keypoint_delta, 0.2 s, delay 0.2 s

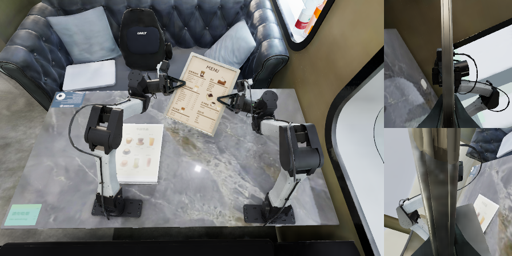R 111 670 517, -97 -6 24, 4 92 38, 8. L -45 649 585, 100 -9 5, -6 -92 -38, 9. Camera 900, -1 87 50, 100 1 0

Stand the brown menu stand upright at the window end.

R500501502501509503500495497 L500503503499479491502519507
